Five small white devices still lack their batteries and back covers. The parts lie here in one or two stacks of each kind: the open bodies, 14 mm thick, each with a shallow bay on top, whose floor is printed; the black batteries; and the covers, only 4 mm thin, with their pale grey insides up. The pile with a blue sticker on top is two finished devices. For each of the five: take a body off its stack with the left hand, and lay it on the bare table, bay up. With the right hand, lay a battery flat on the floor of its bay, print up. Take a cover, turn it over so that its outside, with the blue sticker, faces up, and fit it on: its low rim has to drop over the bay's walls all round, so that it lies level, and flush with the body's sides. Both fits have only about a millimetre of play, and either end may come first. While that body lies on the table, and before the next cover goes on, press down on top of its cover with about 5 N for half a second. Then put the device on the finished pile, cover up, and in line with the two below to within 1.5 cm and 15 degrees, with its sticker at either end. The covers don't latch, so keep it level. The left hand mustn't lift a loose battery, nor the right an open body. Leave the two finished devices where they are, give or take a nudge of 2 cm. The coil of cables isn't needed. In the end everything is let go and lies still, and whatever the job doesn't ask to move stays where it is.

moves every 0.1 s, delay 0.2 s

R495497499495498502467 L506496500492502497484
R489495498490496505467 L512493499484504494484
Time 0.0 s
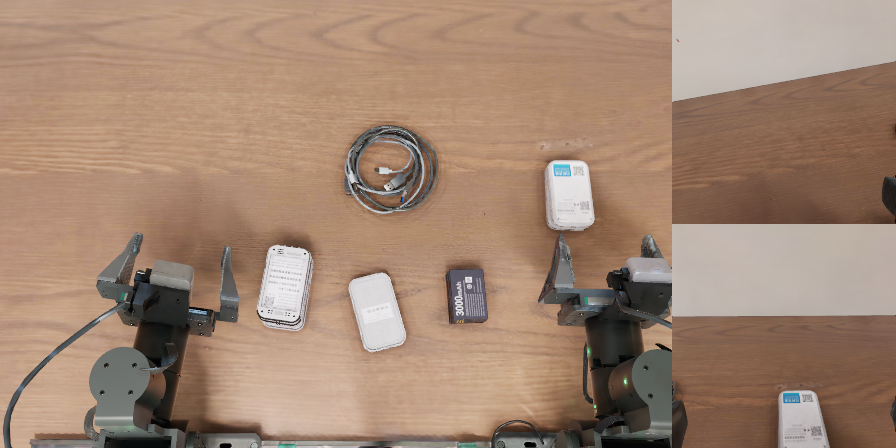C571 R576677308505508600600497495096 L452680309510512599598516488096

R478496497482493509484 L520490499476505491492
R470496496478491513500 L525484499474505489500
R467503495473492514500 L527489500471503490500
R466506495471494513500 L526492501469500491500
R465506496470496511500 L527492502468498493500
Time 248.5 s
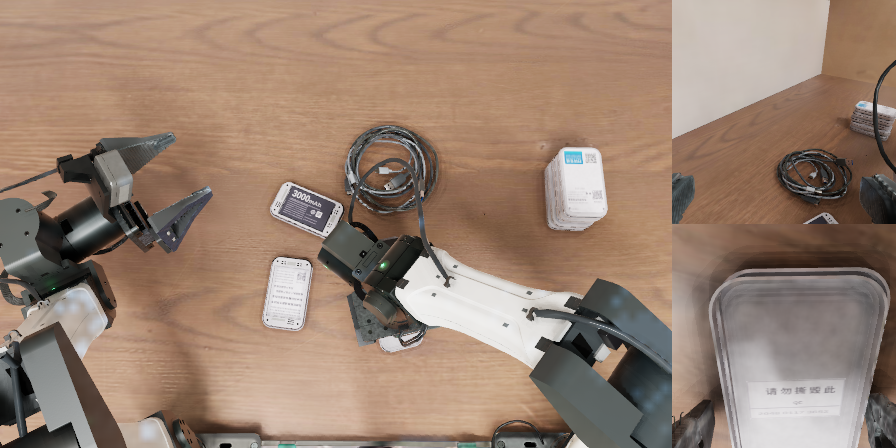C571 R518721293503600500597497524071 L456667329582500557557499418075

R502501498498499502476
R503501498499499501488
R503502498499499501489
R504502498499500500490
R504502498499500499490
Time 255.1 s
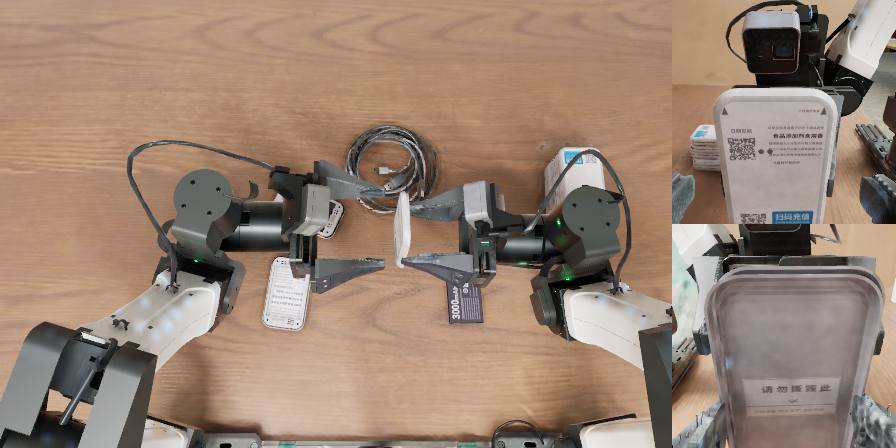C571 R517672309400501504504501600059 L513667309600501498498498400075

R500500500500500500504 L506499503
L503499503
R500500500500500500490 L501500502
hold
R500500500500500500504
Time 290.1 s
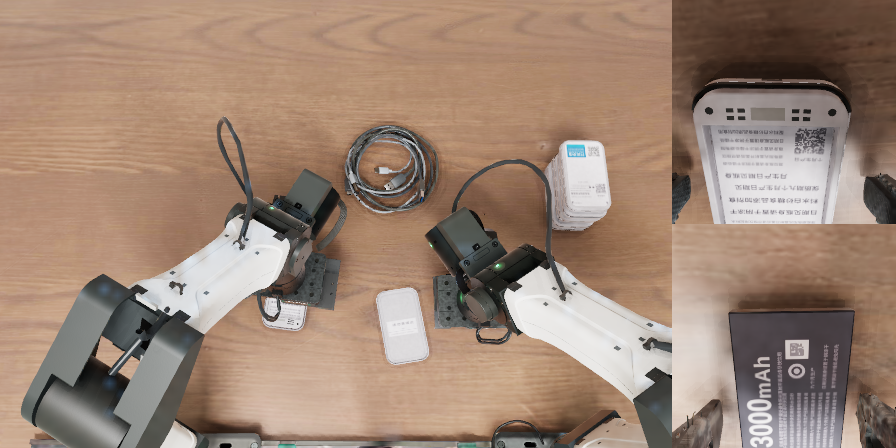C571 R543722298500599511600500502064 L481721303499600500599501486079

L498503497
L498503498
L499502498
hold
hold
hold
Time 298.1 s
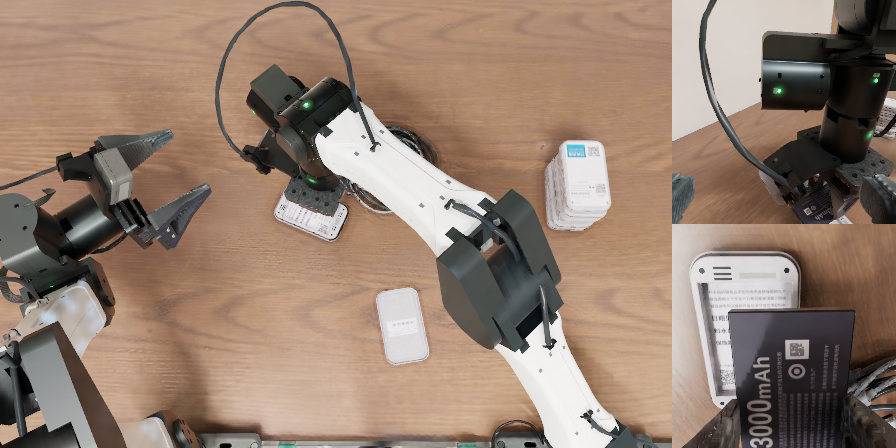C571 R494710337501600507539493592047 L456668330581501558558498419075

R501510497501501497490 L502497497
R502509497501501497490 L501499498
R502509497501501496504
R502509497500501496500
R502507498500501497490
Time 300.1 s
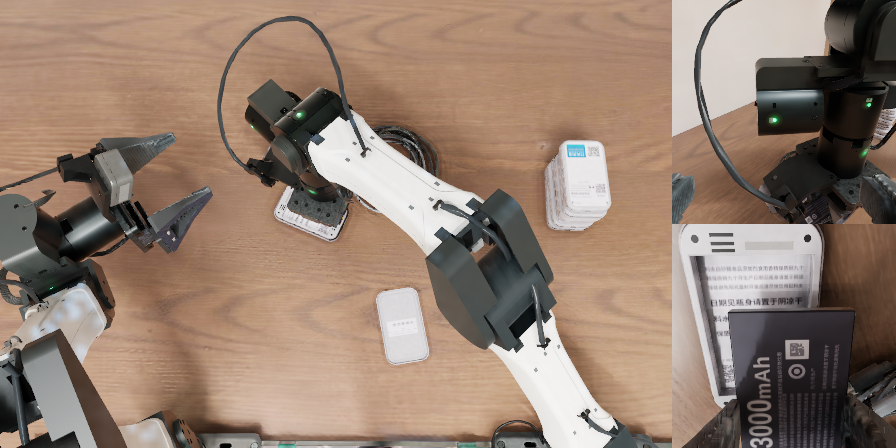C571 R496713334508600504540493591047 L456667329582501557557498418075

R491498500503499502490
R495499498
R499499499501501500504
hold
R501498500501501500490
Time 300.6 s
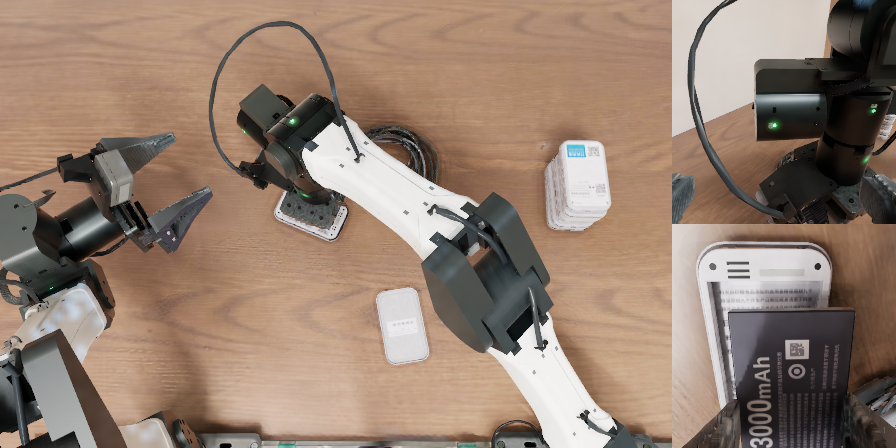C571 R493714334506600507539491592047 L456667329582501557557498418075

R500498500
R500497500
R500496500501500501504
R500497501
R500496500500500501490
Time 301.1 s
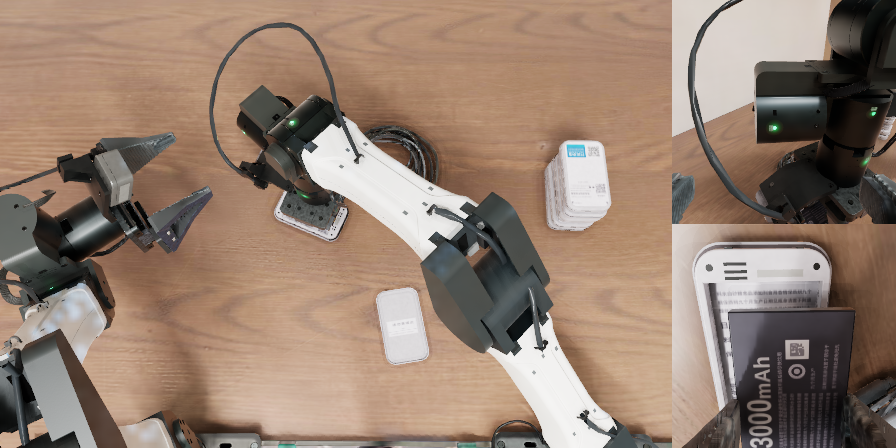C571 R493714334507599508540490591047 L456667329582501557557498418075

R499494501
R499494502
R499494501501500501504
R499494501
R499494501501500501490
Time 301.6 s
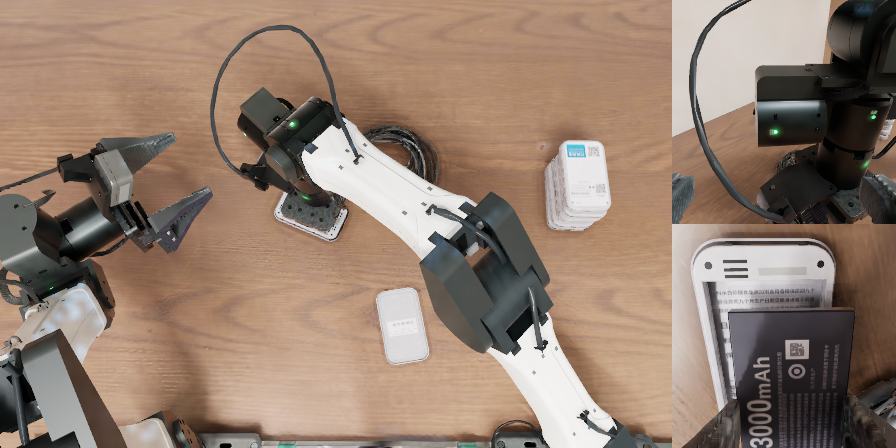C571 R493715334507600507540491591047 L456667329582501557557498418075

R506481505
R514467508
R507473507502499502504
R498484509503499503500
R493501504502499502490
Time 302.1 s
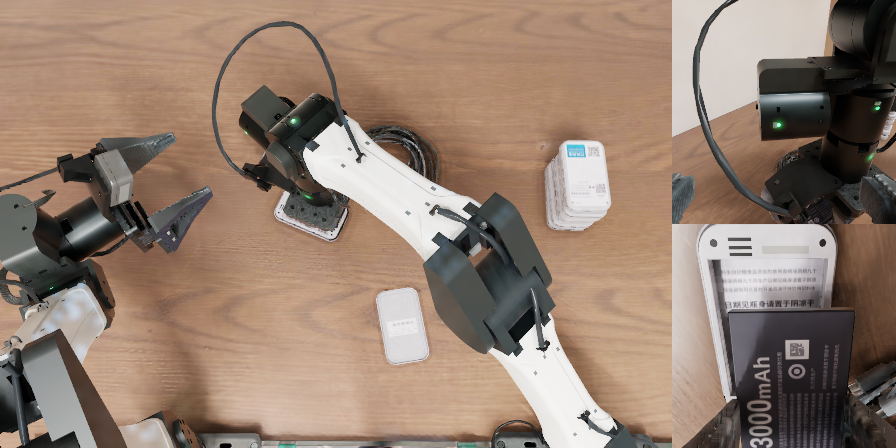C571 R495710334507600507540491591047 L456667329582501557557498418075

R491513499
R493515499
R495516496498499498504
R498516495497500498500
R500516497497500498490
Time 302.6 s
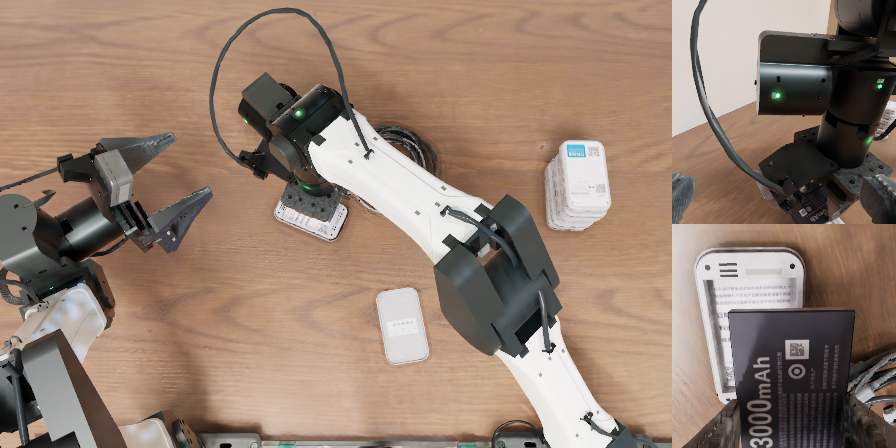C571 R493708335504599510540489591047 L456667329582501557557498418075

R501516497497500498490
R501516497497500498490
R501516497497500498504
R501516498498500498500
R501515498498500498490
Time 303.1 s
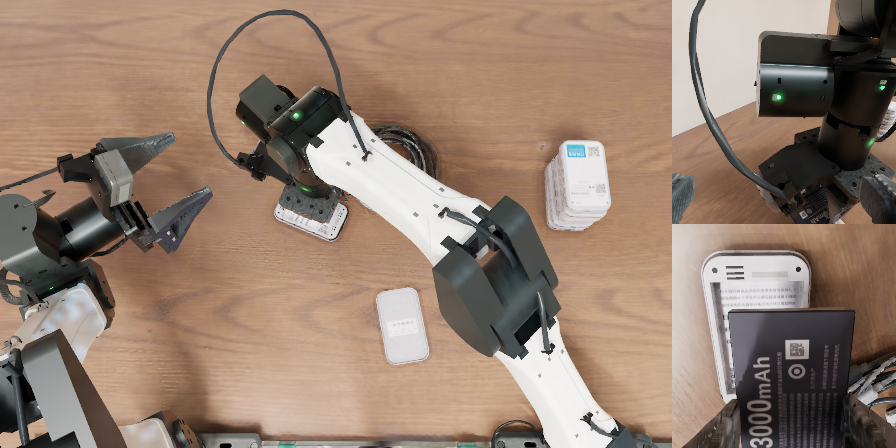C571 R493709335504599510539489591047 L456667329582501557557498418075

R502511497498500498490
R501506498
R500501499500500499504
hold
R499500500500500500490
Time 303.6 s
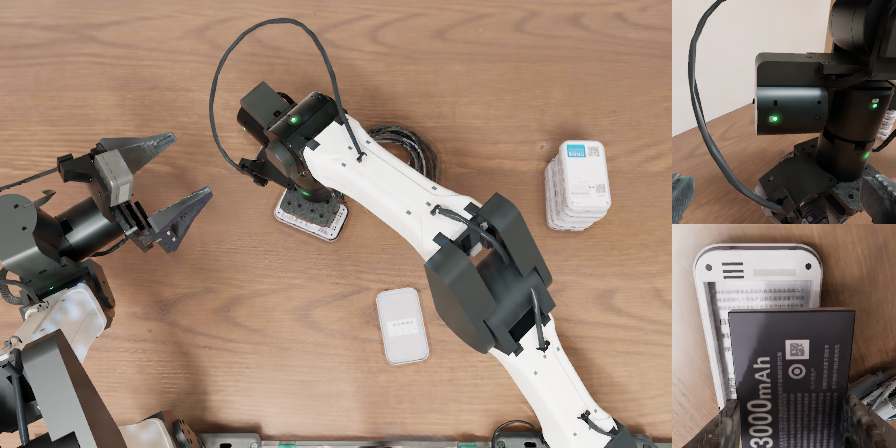C571 R493712334506599508539490591047 L456667329582501557557498418075

hold
R500499500500500500504
hold
R500499501500500500490
R497503499
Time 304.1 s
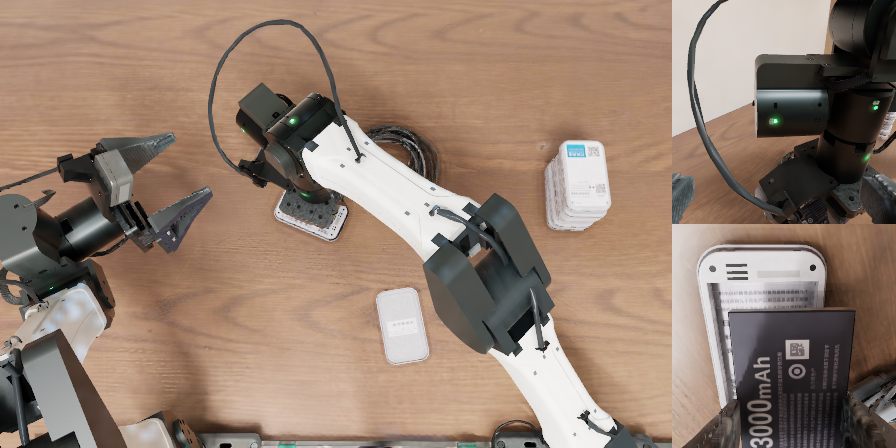C571 R493713334506599508539490591047 L456667329582501557557498418075

R494507497499500500504
R494510496
R493509497500500500490
R495506499
R497505500500500500504
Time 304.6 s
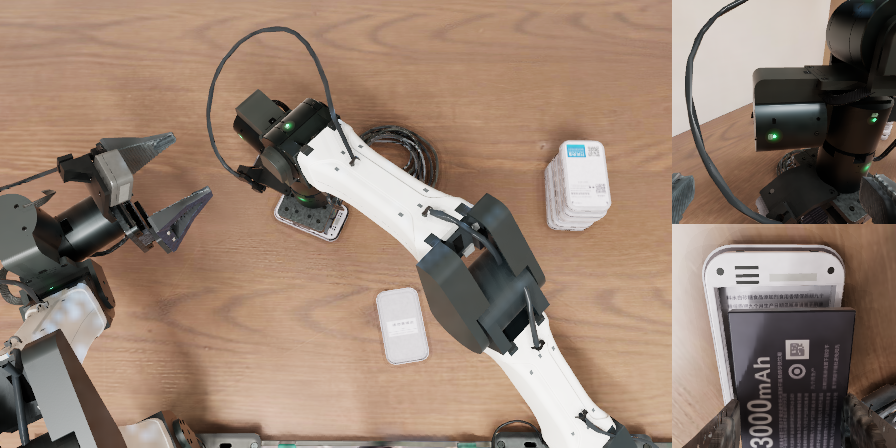C571 R492716333507600507539491592047 L456667329582501557557498418075

R499504500
R500503500500500500490
hold
R499499501500500500504
hold
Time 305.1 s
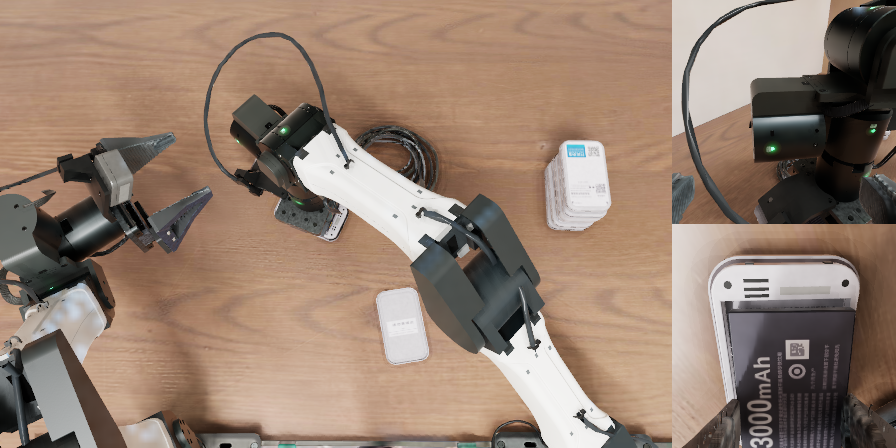C571 R491717333507600507539491592047 L456667329582501557557498418075

R496499500501501501490
R494499500
R493499499501501502504
R492500500
R494499501502500502490
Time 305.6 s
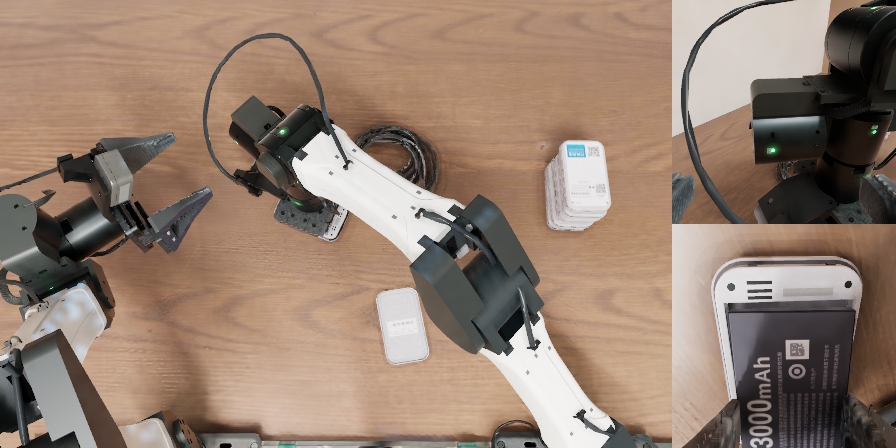C571 R491717332507600507540491591047 L456667329582501557557498418075

R496499501
R497499501501500500504
hold
R499499500500500500515
R499498500500500500515
